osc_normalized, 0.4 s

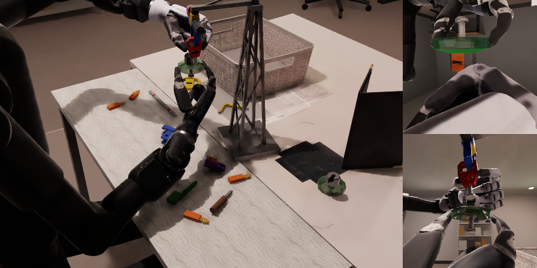R 454 30 229, -2 71 70, 100 3 -1, 60, tips 6 82 173, 7 159 179, -12 101 122, -23 102 121, -37 101 123. L 455 10 288, -40 -91 -12, 91 -41 2, 29, tips 29 107 163, 31 160 168, 30 111 106, 50 114 101, 65 118 97. Camera 47 -779 683, 39 72 -58, 88 -48 -1

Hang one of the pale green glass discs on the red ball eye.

[-0.009, -0.041, -0.015, 0.014, -0.035, 0.009, 0.03, 0.000, 0.000, 0.000, 0.000, 0.000, 0.000, 0.000, 0.000, 0.000, 0.000, 0.000, 0.000, 0.000, 0.000, 0.000, -0.005, -0.001, 0.008, -0.005, 0.001, -0.002, 0.63, 0.000, 0.000, 0.000, 0.000, 0.000, 0.000, 0.000, 0.000, 0.000, 0.000, 0.000, 0.000, 0.000, 0.000, 0.000]
